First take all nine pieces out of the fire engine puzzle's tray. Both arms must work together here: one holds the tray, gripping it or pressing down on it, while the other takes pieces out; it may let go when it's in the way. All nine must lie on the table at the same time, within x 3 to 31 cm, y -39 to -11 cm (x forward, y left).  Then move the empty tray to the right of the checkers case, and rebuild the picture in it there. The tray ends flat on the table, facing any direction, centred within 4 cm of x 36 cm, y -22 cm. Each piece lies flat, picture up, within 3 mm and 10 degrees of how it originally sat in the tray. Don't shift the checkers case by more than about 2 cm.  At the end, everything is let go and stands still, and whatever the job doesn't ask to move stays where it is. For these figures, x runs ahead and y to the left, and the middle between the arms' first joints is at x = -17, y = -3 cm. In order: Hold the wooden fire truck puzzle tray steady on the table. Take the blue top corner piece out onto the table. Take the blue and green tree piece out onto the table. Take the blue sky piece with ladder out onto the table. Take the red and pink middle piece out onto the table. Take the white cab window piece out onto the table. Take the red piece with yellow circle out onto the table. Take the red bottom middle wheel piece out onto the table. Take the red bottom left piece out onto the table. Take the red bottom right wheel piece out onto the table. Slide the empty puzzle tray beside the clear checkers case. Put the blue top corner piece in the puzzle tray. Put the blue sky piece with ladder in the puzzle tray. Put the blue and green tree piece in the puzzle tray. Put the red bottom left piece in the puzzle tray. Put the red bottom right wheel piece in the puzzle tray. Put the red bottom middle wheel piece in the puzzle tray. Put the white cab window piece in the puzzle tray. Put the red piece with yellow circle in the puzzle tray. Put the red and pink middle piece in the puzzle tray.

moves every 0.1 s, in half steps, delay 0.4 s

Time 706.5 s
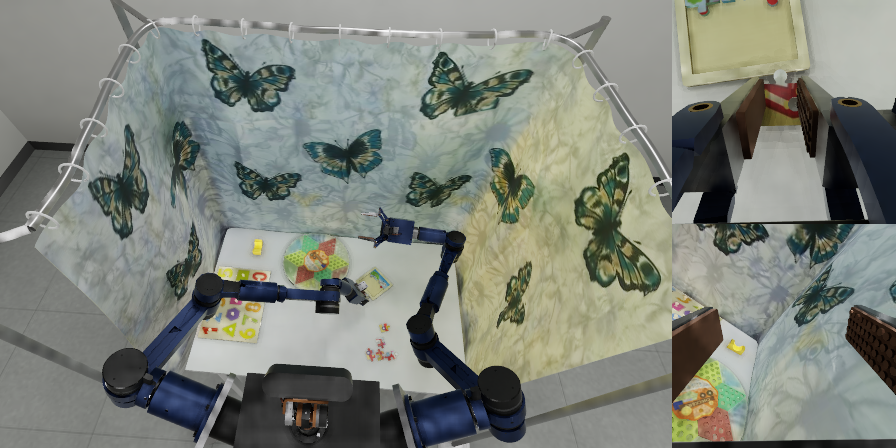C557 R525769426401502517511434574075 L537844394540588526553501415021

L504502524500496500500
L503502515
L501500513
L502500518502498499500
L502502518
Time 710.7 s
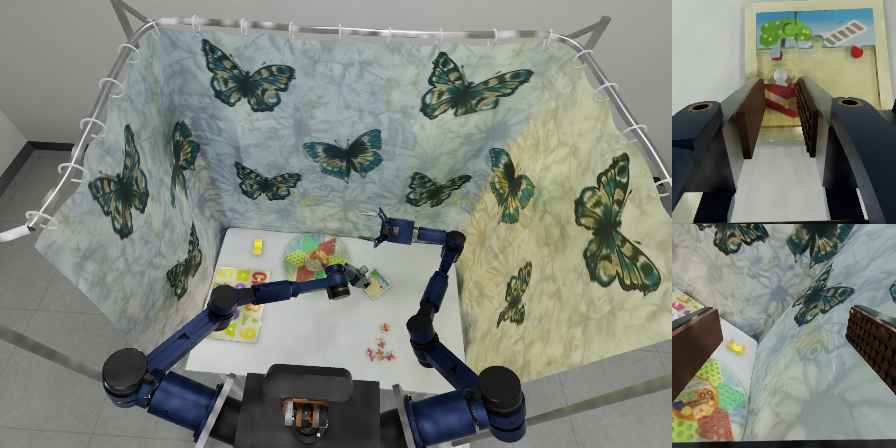C557 R525769426401502517511434574075 L539847412539587531562500422021

hold
hold
L500500500500500500518
L500500500500500500518
L500500500500500500513
hold
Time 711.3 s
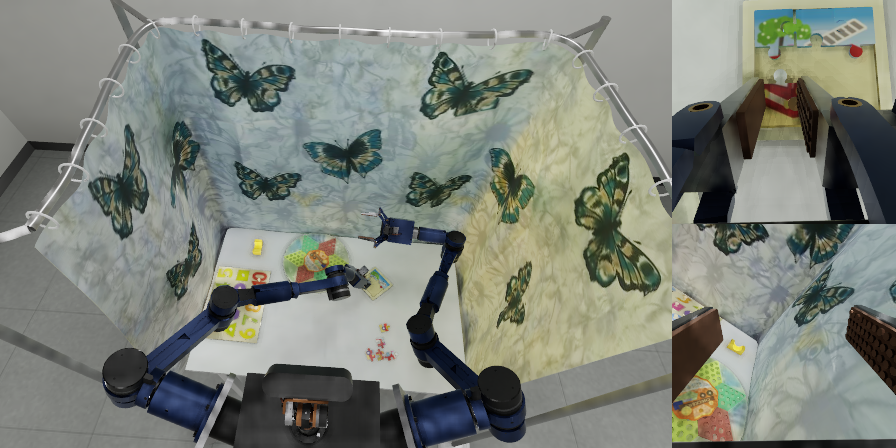C557 R525769426401502517511434574075 L540847412539586532563500422021

hold
hold
hold
L500498500
L500496500
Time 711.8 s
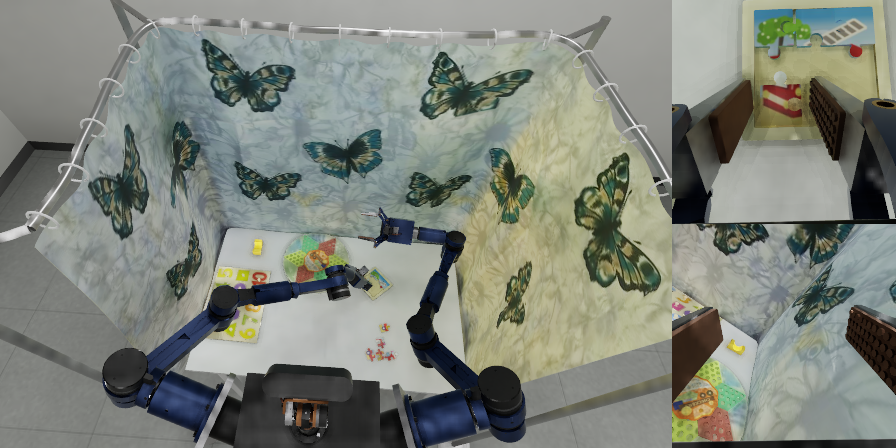C557 R525769426401502517511434574075 L540847412539586532563500422038

L493498512503500501500
L487500520505500504500
L482500524506500506500
L491500515
L497506507
L498510501
L494508502
L487502506
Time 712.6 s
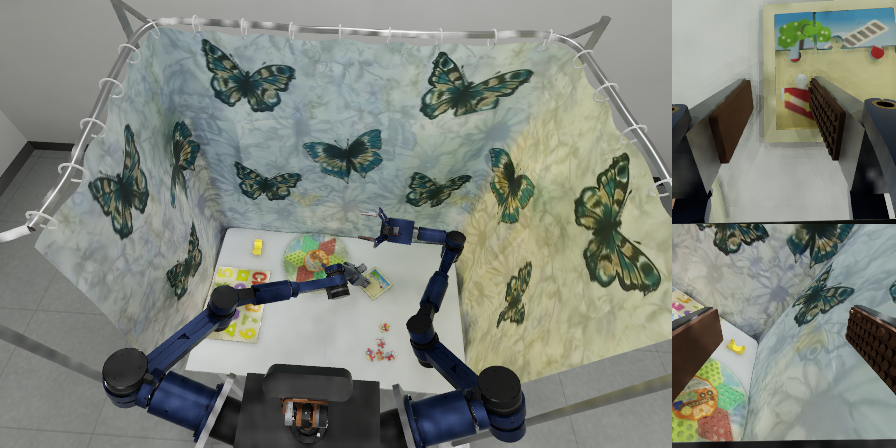C557 R525769426401502517511434574075 L537847415537586535563504422038

L483500506
L482500509
L488498508
L495492503
L506492494
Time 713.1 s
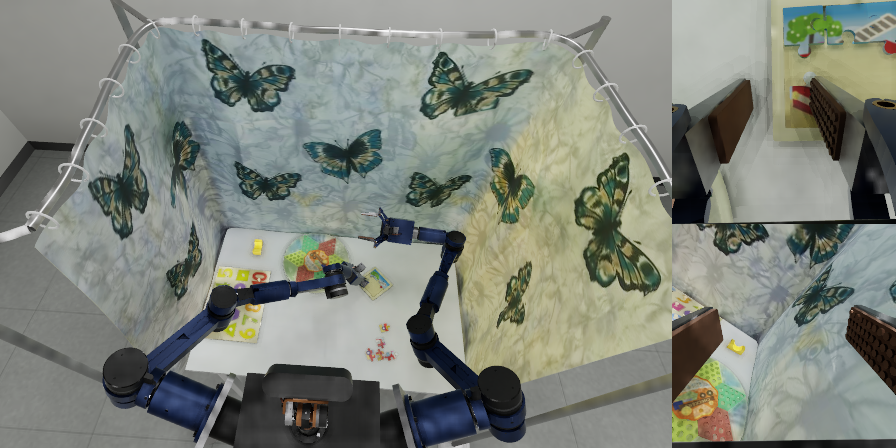C557 R525769426401502517511434574075 L536848416537586535563504422038

L510494489
L513496487499500498500
L512496490
L510496489497500499500
L508496490
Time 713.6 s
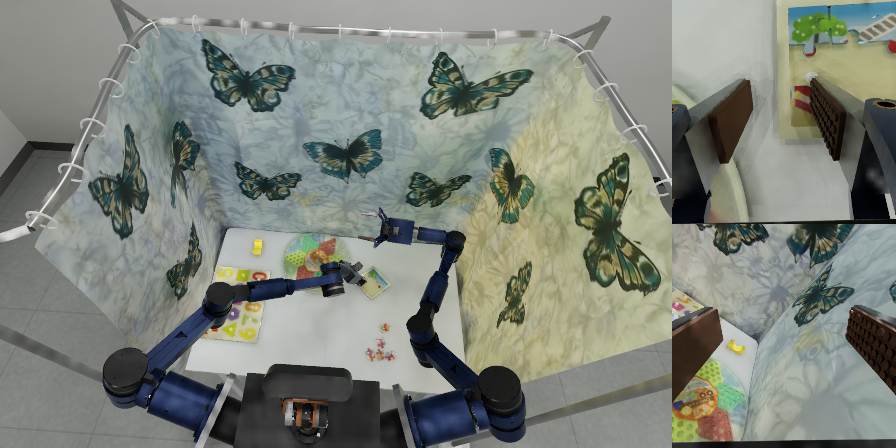C557 R525769426401502517511434574075 L534847417537586535563504422038

L507496493
L507498493
L507498493499500498500
L507498493
L505498497
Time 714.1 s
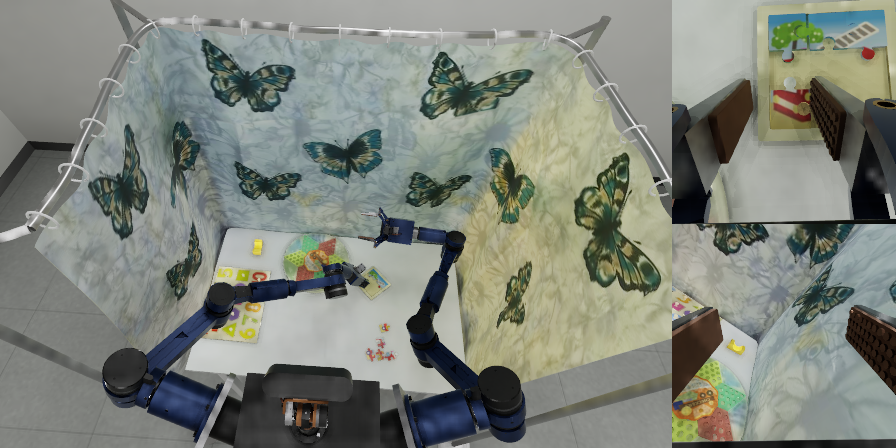C557 R525769426401502517511434574075 L537846414537586534563503422038

L505498497
L504498495
L504498495
L504498495
L505498497499500498500
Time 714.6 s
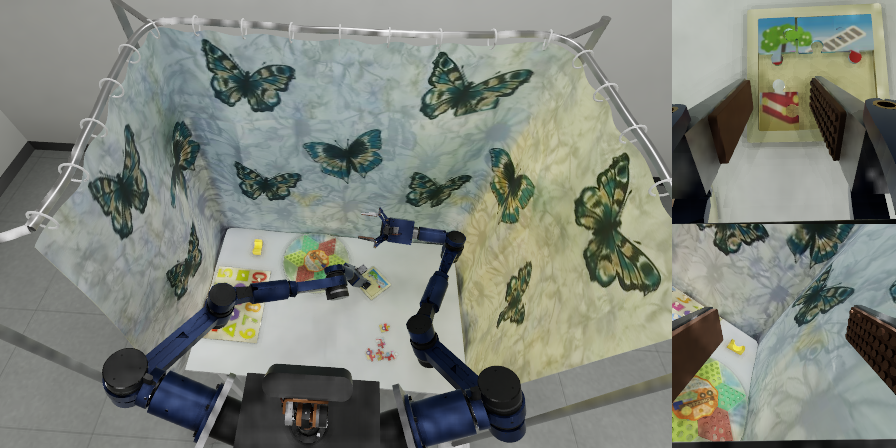C557 R525769426401502517511434574075 L538846412538586533563502422038

L503498498
L502498496
L502498496
L503498498
L503498498
